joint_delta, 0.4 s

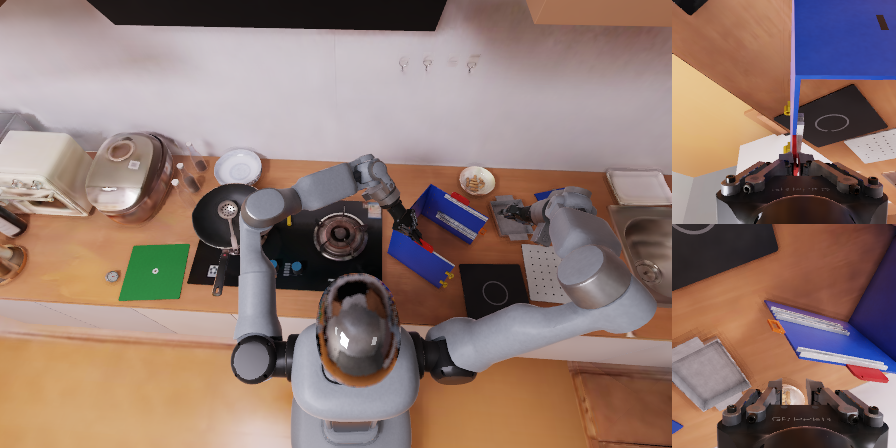R joints -75 -59 -3 100 -26 33 20, 451 -507 250, 50 13 -86, 30 90 31, 24. L joints 146 84 -99 -66 108 -1 -68, 378 -239 209, -50 -58 -64, 76 -65 0, 6. Camera -138 24 1257, 49 1 -87, -2 -100 -2

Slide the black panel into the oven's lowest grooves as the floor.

R488475450551689455411501 L500500500500500500500494
